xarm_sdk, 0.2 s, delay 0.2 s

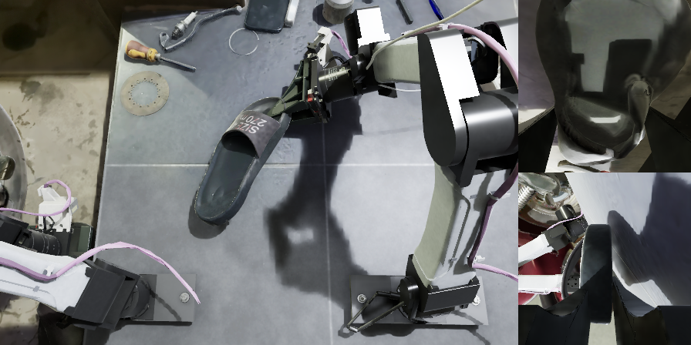R 312 -7 45, -5 91 -42, -27 -42 -87, 17. L 44 418 -132, -1 -1 -100, 0 -100 1, 82. Camera 1 -3 714, 29 4 -96, 1 -100 -4
right.set_servo_cartesian([311.8, -6.7, 45.4, -115.7, 15.2, -4.1])
right.set_gripper_position(167)
left.set_servo_cartesian([44.0, 417.6, -132.4, 179.2, 0.4, -0.1])
left.set_gripper_position(799)

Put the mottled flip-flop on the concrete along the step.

right.set_servo_cartesian([308.3, -14.0, 38.3, -115.8, 14.7, -4.0])
right.set_gripper_position(368)
left.set_servo_cartesian([53.8, 420.9, -120.8, 179.8, 0.5, -0.2])
left.set_gripper_position(850)
